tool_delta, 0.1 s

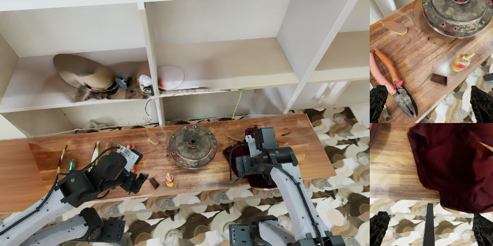R 246 818 343, -4 96 29, 99 0 14, 93. L -182 785 316, 39 75 53, 82 -3 -57, 93. Camera 963, 0 83 55, 100 1 0

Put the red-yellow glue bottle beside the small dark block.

R500500500500500500501 L483448481519484479501
